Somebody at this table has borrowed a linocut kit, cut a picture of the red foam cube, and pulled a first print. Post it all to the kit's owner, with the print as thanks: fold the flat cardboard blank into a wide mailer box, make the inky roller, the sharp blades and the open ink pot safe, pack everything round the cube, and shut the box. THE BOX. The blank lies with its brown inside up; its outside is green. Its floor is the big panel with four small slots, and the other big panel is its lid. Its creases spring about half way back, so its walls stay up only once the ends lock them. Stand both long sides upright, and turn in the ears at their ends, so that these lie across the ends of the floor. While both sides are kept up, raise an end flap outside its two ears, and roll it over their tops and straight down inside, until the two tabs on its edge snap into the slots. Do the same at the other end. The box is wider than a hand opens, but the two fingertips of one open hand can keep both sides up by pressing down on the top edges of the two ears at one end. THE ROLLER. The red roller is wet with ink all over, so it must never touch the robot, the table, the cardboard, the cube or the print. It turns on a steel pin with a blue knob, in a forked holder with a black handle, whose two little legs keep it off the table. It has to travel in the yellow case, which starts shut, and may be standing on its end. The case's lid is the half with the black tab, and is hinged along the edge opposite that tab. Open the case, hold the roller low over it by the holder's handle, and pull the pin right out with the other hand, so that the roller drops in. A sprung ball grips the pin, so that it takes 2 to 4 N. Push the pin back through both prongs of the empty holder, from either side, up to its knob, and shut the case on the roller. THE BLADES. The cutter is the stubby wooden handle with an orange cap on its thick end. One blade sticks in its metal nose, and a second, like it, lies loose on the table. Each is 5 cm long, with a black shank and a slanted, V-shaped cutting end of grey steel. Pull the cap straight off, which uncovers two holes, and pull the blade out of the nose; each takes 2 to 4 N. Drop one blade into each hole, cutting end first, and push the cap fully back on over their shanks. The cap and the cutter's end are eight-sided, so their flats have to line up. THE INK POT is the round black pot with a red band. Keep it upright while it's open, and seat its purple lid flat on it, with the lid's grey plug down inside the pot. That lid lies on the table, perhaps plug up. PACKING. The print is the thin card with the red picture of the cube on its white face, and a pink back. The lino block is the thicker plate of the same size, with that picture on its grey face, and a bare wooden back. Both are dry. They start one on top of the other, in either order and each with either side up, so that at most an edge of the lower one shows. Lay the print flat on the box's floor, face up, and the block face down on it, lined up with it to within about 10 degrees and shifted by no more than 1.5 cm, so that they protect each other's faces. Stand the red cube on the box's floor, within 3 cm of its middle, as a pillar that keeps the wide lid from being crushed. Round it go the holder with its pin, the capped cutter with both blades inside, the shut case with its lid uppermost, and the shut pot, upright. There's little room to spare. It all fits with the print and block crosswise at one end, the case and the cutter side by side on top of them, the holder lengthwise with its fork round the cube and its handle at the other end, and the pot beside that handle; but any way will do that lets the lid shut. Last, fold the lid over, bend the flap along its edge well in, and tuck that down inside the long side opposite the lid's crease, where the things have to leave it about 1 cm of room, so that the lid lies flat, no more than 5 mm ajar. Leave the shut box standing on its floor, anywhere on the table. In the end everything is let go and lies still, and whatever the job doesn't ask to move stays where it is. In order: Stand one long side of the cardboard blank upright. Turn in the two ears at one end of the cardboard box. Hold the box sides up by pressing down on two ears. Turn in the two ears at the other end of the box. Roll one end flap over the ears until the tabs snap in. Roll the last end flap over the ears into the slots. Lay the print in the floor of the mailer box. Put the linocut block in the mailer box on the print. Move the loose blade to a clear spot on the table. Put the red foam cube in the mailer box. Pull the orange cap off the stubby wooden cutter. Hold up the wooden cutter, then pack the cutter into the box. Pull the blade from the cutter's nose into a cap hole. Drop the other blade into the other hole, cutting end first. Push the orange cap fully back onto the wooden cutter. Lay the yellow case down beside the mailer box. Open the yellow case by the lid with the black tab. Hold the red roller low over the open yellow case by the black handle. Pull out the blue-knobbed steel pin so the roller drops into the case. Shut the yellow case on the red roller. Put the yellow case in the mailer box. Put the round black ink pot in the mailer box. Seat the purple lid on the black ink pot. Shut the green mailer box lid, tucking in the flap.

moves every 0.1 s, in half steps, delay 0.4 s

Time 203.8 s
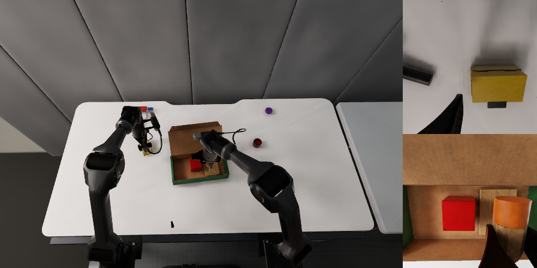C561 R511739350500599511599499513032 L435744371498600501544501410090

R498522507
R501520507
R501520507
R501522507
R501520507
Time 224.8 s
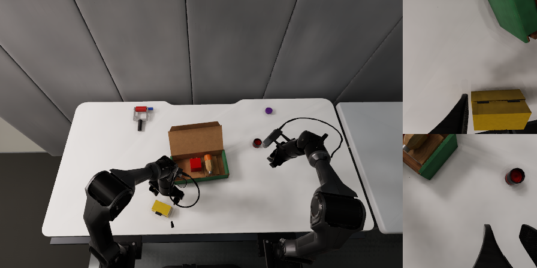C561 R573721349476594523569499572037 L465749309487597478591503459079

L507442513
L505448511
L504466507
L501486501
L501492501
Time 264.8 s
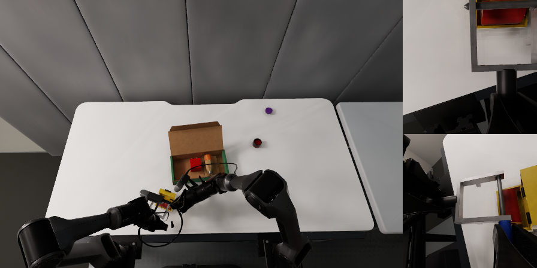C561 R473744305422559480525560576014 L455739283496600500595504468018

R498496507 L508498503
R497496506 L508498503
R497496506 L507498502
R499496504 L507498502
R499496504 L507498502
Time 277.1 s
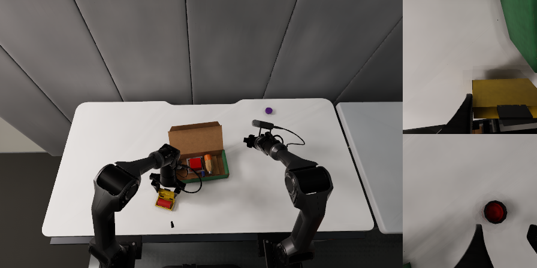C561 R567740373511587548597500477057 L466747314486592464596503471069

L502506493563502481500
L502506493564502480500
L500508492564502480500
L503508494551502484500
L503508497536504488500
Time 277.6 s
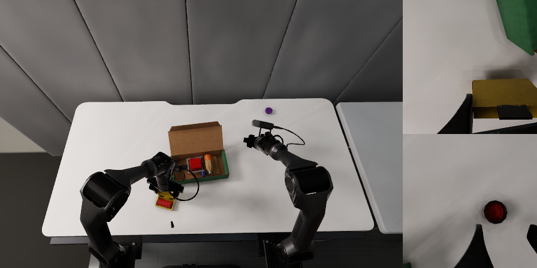C561 R567740373511587548597500477057 L465747312496600494596502473069

L501510496524504491500
L499510490518502493500
L497506486518500493500
L497506486520498495500
L497504489513500496500
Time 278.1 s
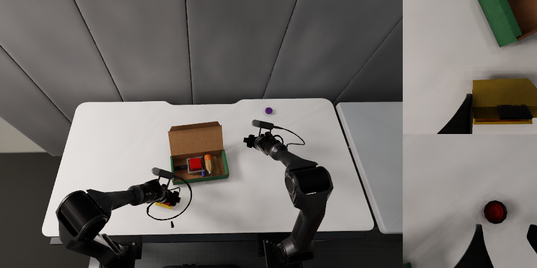C561 R567740373511587548597500477057 L466748313505597524596502472069

L499500496507500499500
L503496500503500497514
L503496500501500499511
L504496499501502499506
L504496501
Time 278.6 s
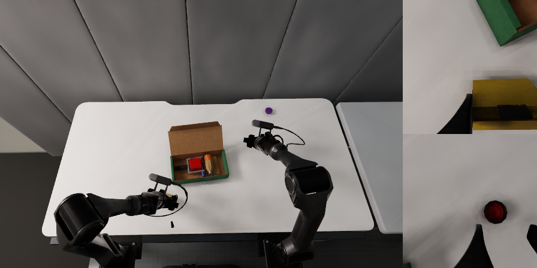C561 R567740373511587548597500477057 L465749312508594534596502473069

L504496501
L504496501
L504496501496502501500
L503498500487500504500
L503498503483500505500
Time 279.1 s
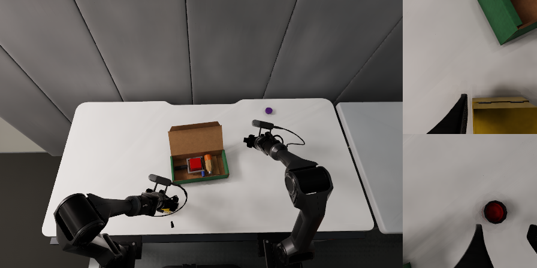C561 R567740373511587548597500477057 L465750311508594534596502473080

L503498506480498505500
L497500506479498507500
L494502503476498509500
L494502500463498514500
L496502499449500519500
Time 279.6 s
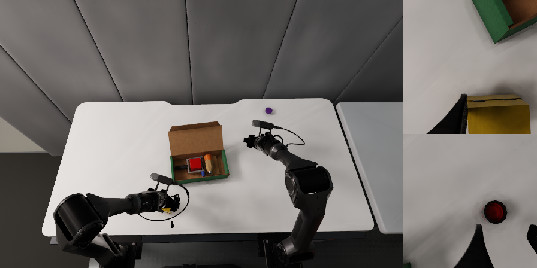C561 R567740373511587548597500477057 L466749311508596527596500471080

L496502496459500515500
L499502493474500508500
L496504496489500503500
hold
hold
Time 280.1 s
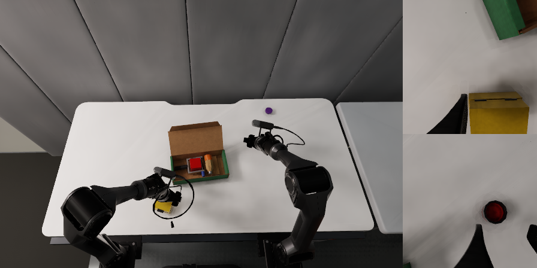C561 R567740373511587548597500477057 L466748311499600504596502472080

hold
hold
hold
L499498499479500507500
L499498496459500515500
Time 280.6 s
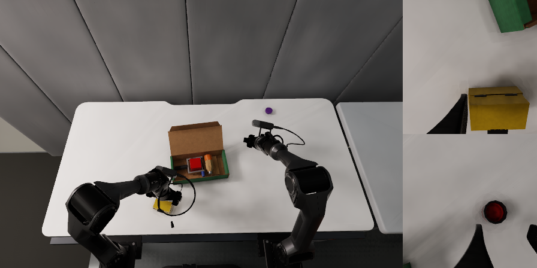C561 R567740373511587548597500477057 L465748310499600500596501472080

L499496493443500519500
L497496489437500519500
L495496489456502512500
L495496489476502507500
L496496493491502503482
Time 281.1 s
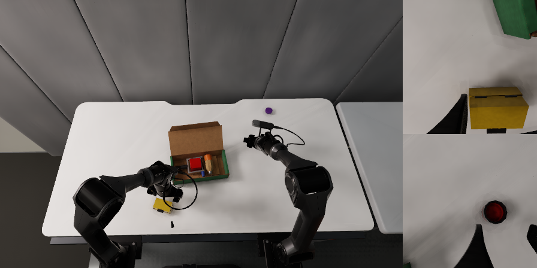C561 R567740373511587548597500477057 L466748311492598483596502472080

L499498496499500501482
L500500497499500501491
hold
hold
hold
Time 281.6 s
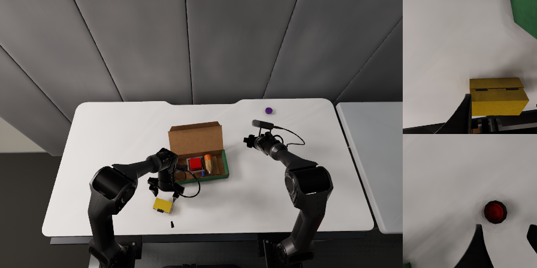C561 R567740373511587548597500477057 L465747310487593465596502472063

L499502496521500493500
L499506493543500487500
L497508491558500483500
L500508497565500478500
L501508501557500481500
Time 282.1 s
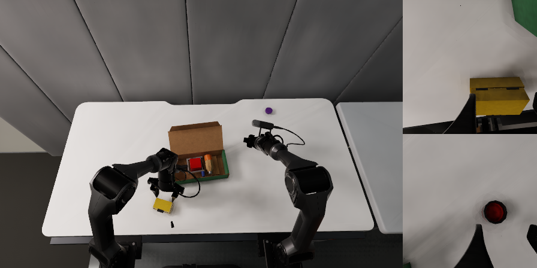C561 R567740373511587548597500477057 L464747308488594468596502472063

L501508501546502484500
L503508500538502488500
L500510497534502489500
L499512496530502491500
L497514494524502491500
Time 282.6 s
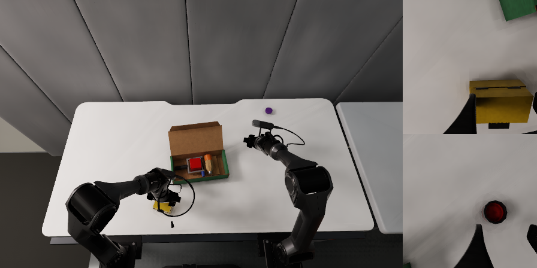C561 R567740373511587548597500477057 L464749307499600502596502473063

L496514493523502492500
L495516489518502493500
L493516487517502495500
L490518484516502496500
L492518483509502497500
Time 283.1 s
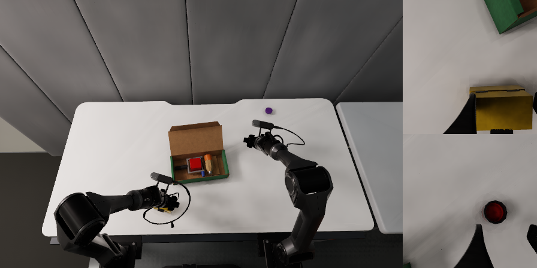C561 R567740373511587548597500477057 L465749309506596527596501473063

L490518481
L490518479494500503517
L491520476491500503517
L486520477491498503509
L485520479491498503500
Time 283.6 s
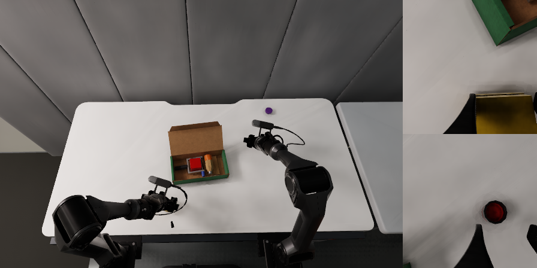C561 R567740373511587548597500477057 L466749311510592538596501472066

L488516481493498504500
L488516481493500504500
L488486481493500504500
L488456481491498503500
L486462480477500508462
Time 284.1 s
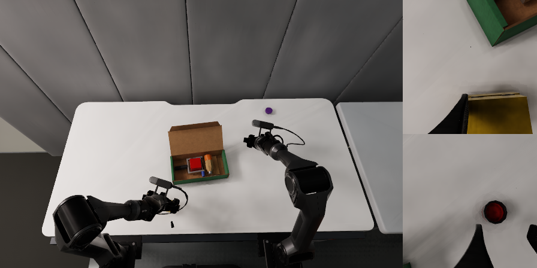C561 R567740373511587548597500477057 L467749310511592538596500471079

L496472487464500509462
L504482490456502512476
L504488487453504512495
L503492492466504508500
L504494496483504503500
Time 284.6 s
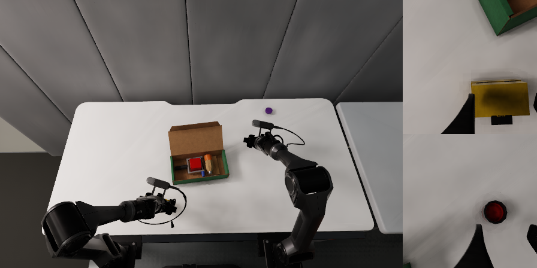C561 R567740373511587548597500477057 L463745306505596527596502474046

L504494501
L504494507
L506492509
L506492509
L506494506
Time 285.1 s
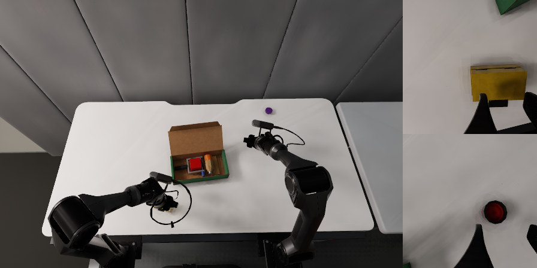C561 R567740373511587548597500477057 L463744304499600506596502473041

L504496504
L503496503
hold
hold
hold
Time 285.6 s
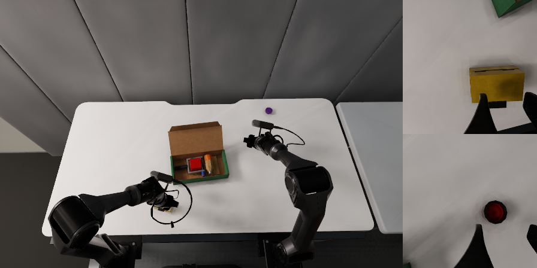C561 R567740373511587548597500477057 L463743304500600506596502472041

L494500491521496493540
L489500480541492488540
L492502483536494488535
L500502492520498492516
L506500497506500494505
L506502494
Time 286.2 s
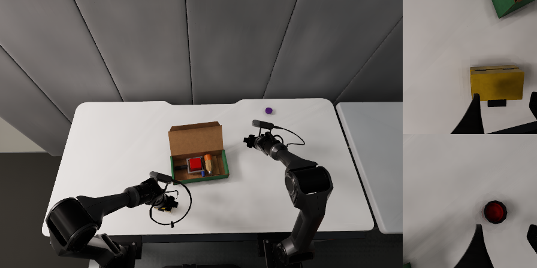C561 R567740373511587548597500477057 L462743303501598518597503476080

L503504494
L503504494
L503504494
L500502497
hold
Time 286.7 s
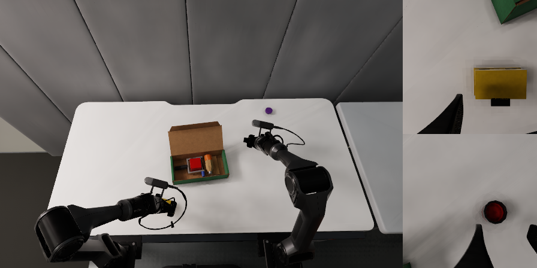C561 R567740373511587548597500477057 L462743303504597524597502477090

hold
hold
L503520506
L504534510
L503544511
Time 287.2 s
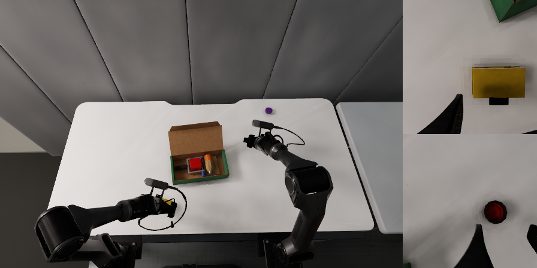C561 R567740373511587548597500477057 L462744302504597524597501477090

L500540511
L500534508
L498524507
L497520506
L496520504
L496522504
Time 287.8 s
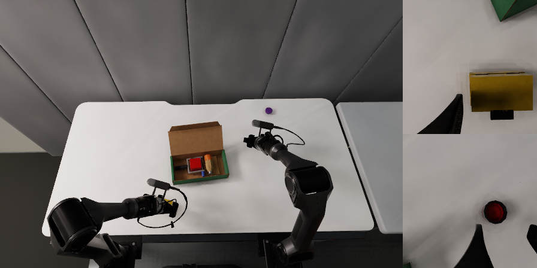C561 R567740373511587548597500477057 L463750304505597524597501475090

L496522504
L496520504
L496520504
L494514503
L493510501
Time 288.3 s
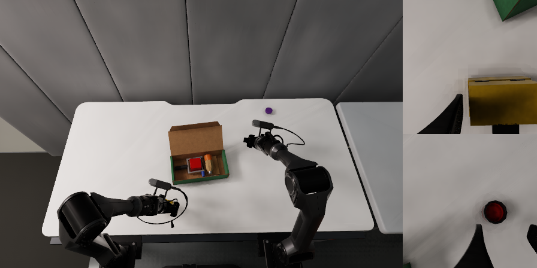C561 R567740373511587548597500477057 L464753305506597525597501475090

L494506500
L493506498
L493506498
L492506500
L494506500
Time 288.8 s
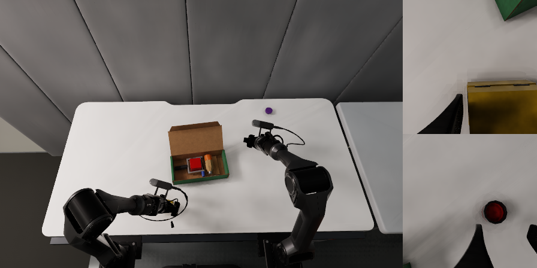C561 R567740373511587548597500477057 L464755306506597525597500475090

L494504500
hold
hold
hold
hold
L500500500501502501469
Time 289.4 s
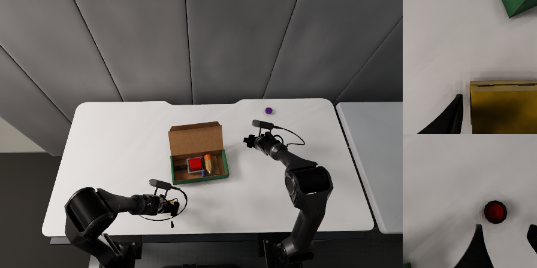C561 R567740373511587548597500477057 L463755306505597524597501476090

L500500500501502501469
L500500500500500500482
L501500499500500500488
L501500499500500500488
L500500500500500500488
hold
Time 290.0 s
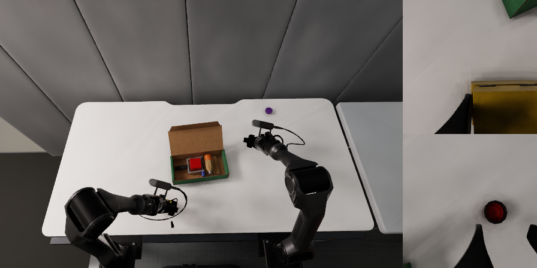C561 R567740373511587548597500477057 L463755306505597524597501476072

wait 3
R506486480490478490500 L511454506514522500490
R512472461482456481500 L522408515528542500490
R517460442475440477500 L552394539530554508490
R521456432471432478500 L575402561524554516490
R520458425469430485500 L598414578514552517490
R518460424470426492500 L606422581507550518490
R514460425476424501500 L608438580498550518490
R513460427482424507500 L610446580494548517490
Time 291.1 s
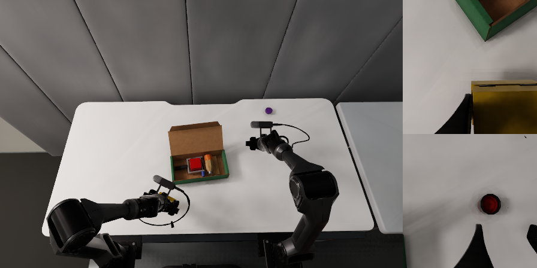C561 R568734368507591542599490505057 L469743311509593535588509453072

R510458429491424514500 L613468580487552513490
R508458428495424518500 L613486583483554511490
R501474446498446516500 L612506581480558505490
R495488466498470510500 L610514580477562500490
R493498482497490506500 L601514572483560491490
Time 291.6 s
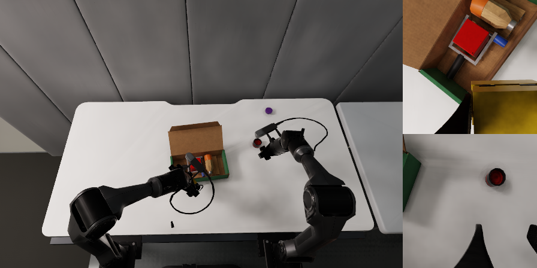C561 R573724354486595528580494559057 L493733330509595528562517423072

R495500486 L592510564488560484490
R495500489 L570500549493546484490
R496500490 L552492536495534486490
R496500490 L531484520497518491490
R496500493 L517480512499508493490
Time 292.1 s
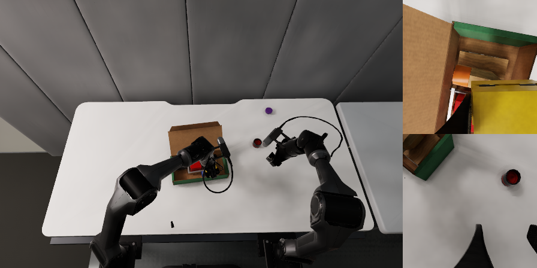C561 R574721351477594525569497573057 L512739344517598510530505405072

R499500496 L508478506501504496490
L506476506503502494490
L506476509503500494490
L506476509503500494490
L504478507
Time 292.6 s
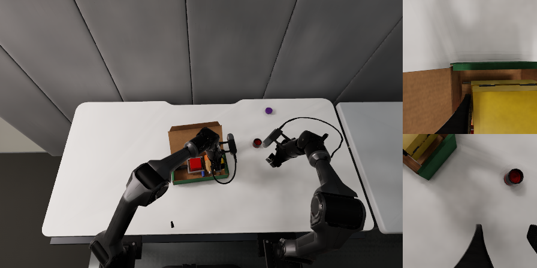C561 R573721349476594524569499573057 L517741348522598503516500401072

L504482504
L503486503
L501492501
hold
hold
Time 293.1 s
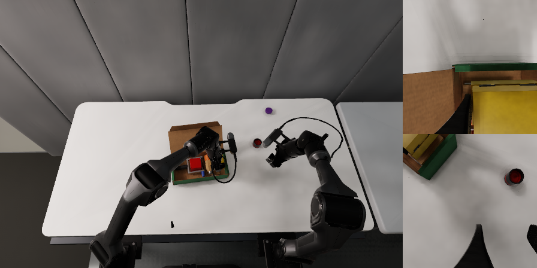C561 R573721349476594524569499573057 L518740349523597504516500401072

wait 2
L500522500
L501540499
L503552500501500501490
L503556500
L501554499
L500542497
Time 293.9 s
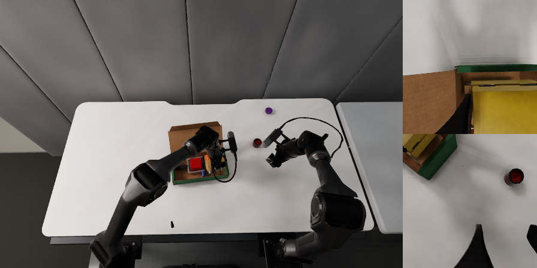C561 R573721349476594524569499573057 L518739349524597505516501401072

L500536497
L500534500
L500536500501502501490
L500536497
L500534497
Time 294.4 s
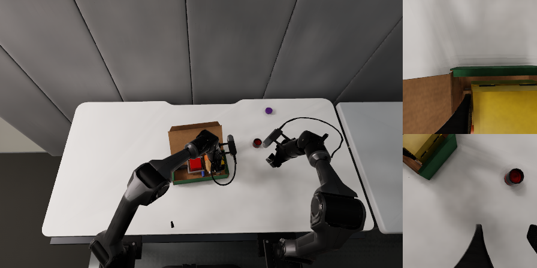C561 R573721349476594524569499573057 L519746349524597505516501401072

L500532497
L500526497
L497522497
L497520497
L497518497
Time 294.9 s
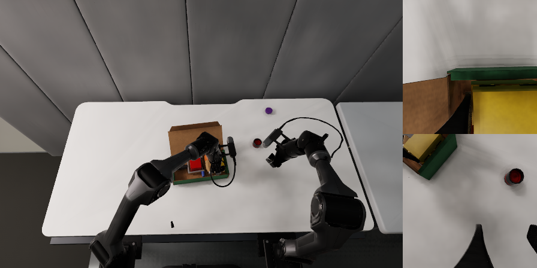C561 R573721349476594524569499573057 L519749349524597506516502401072

L499516499
L499518499
L499516499
L499510499
L499504499
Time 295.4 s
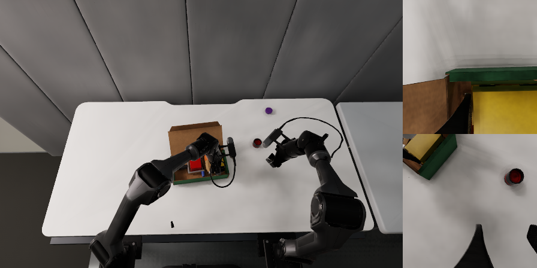C561 R573721349476594524569499573057 L519750349524597506515502401072

hold
hold
R494514520499524493500 L497500500
R489530541497550486500 L493498498
R486542558500570483500 L490498498
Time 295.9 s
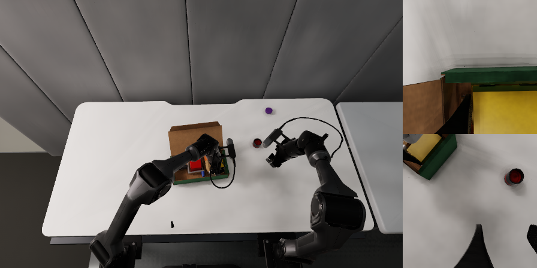C561 R573721349476594524569499573057 L519752349524597505515502401072

R490546571509576483500 L487498498
R489542578517576489500 L490500498
R486538580526576495500 L492502500
R483538580531574503500 L494500500
R482538582534572509500 L494500500
R479538579535568519500 L494500500500500503514
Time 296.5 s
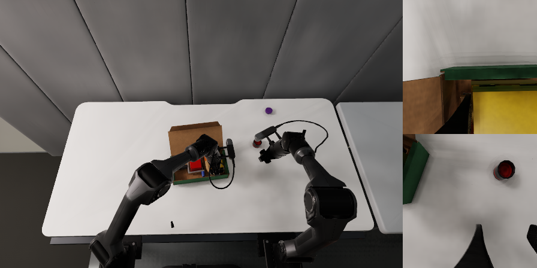C561 R571729356497596528592492539057 L518752349524597506515502401072

R476538576536566526500 L494502500500500503505
R481520558528542520500 L487458498504500496500
R484506538518520513500 L483416497507500490500
R485496522510502504500 L452406496506496489500
R486496517507498502500 L425416497500492492500
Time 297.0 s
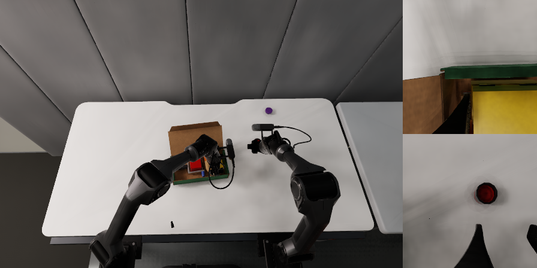C561 R569739368511590542599494486057 L518752349524597506515503401080

R487496515506498500500 L395448493494486497500
R487496515 L383470491492482500500
R490498513 L377478488492480500500
R493500507 L380478488493480498500
R497500503 L381478490494476497500
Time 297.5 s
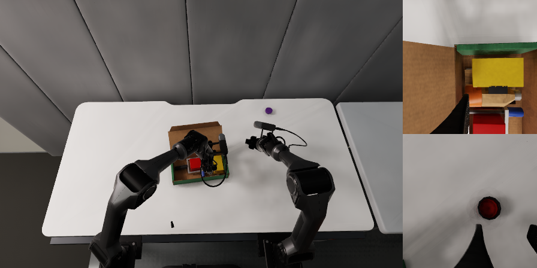C561 R568740372512587547597499476057 L503736348527596508520503402077

L381476492496474496500
L381478492497472497500
L381478492499470496500
L381478492501468496500
L380478494504466496500
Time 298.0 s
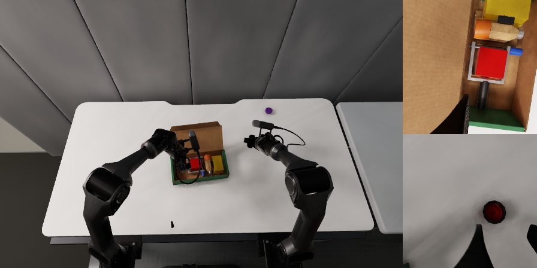C561 R567740373512587548597500477057 L479732345526596507535498406077

L380476494504464496500
L378476495507462496500
L391478494507464496500
L403482494509466497500
L431486497507474499500
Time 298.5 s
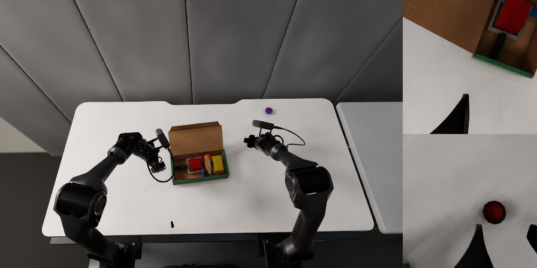C561 R567740373512587548597500477057 L450727342525596515558498418077

L450490501504482499500
L476494501501490499500
L493496501
hold
hold
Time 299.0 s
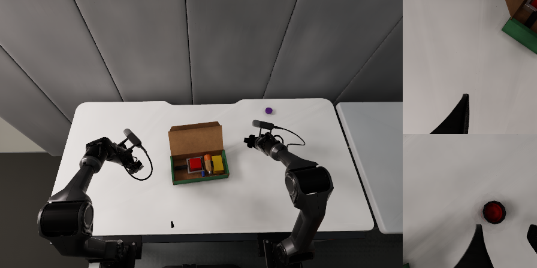C561 R567740373512587548597500477057 L434724341522595523572500431077

hold
R503516511
R505530520
R507536524
R505532523
R508524520
R510514513
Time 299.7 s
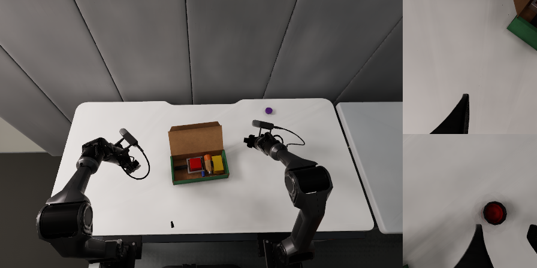C561 R567743374512587548597499478057 L433724341521595524574501432077

R510512510
R510512510
R510512513
R510512513
R511510512
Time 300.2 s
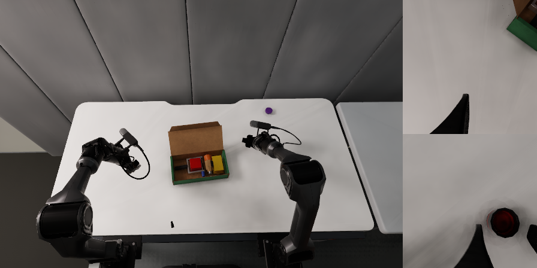C561 R567748377511587548598499478057 L433724341522595524574500432077

R510510510
R508506506
R507502504
R508500503
R508498503
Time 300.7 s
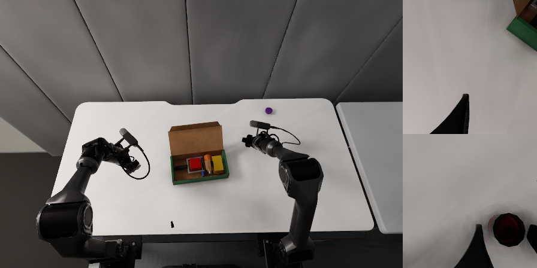C561 R567750379511587548598499478057 L433724341522595524574500432077

R508498503
R507498502
R507498502
hold
hold
hold
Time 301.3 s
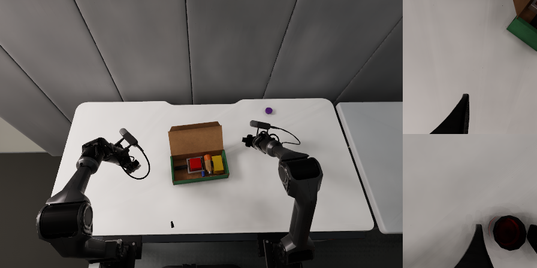C561 R568751379512587548597500477057 L433724341522595524574500432077

R499500499499498501468
R499500499499498501468
R499500501500498500482
R500500500501500501488
R499500499501500501488
